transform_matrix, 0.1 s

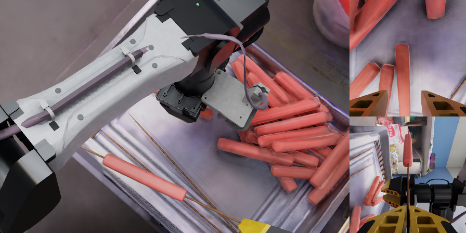R 201 -75 382, 25 97 -1, 1 1 100, 1. L 352 73 308, -3 -2 -100, -100 4 3, 31. Camera 146 2 1001, 23 11 -97, 43 -90 0
right matrix: -0.968 0.009 0.252 0.201 0.252 0.006 0.968 -0.075 0.008 1.000 -0.008 0.382; gripper: 0.001
left matrix: -0.043 -0.999 -0.027 0.352 -0.999 0.044 -0.021 0.073 0.022 0.026 -0.999 0.308; gripper: 0.031

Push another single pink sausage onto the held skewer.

right matrix: -0.968 0.009 0.252 0.200 0.252 0.006 0.968 -0.075 0.007 1.000 -0.008 0.382; gripper: 0.000
left matrix: -0.045 -0.999 -0.024 0.349 -0.999 0.045 -0.021 0.075 0.022 0.023 -0.999 0.301
